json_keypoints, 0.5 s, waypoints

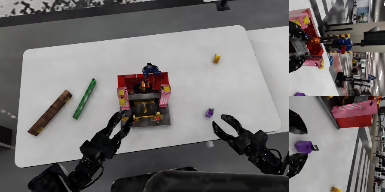R 290 -296 71, 84 35 -41, 40 -91 5, 39. L 342 81 227, 71 -69 -17, -70 -72 -1, 21. Camera 141 58 925, 35 -7 -93, -19 -98 0
{"right": {"points": [188.8, -337.6, 120.4, 277.9, -268.7, 69.5, 301.7, -323.0, 72.2]}, "left": {"points": [256.7, 163.0, 247.3, 327.2, 65.9, 226.6, 356.1, 95.6, 227.2]}}

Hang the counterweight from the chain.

{"right": {"points": [272.5, -394.9, 128.2, 299.4, -289.9, 67.5, 354.2, -323.4, 67.9]}, "left": {"points": [256.7, 163.1, 247.2, 327.1, 65.8, 226.5, 356.3, 95.9, 227.1]}}
